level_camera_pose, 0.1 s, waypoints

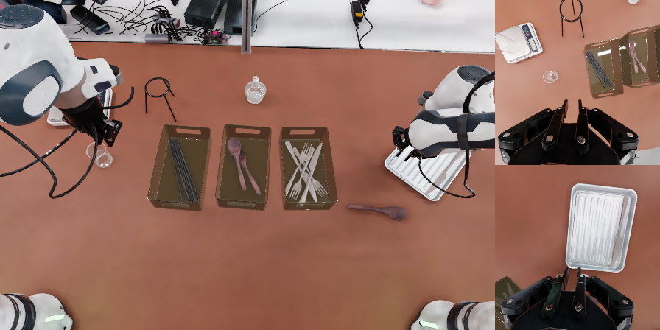R 493 870 474, 2 100 0, 79 -2 -61, 22. L -334 697 413, 0 100 0, 97 0 -25, 27. Camera 961, 2 89 45, 100 -2 0
R623717368502600500579498439022 L416674353500600500597500475027

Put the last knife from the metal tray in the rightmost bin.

R638719367500600500577500436022 L416674353500600501597500475027
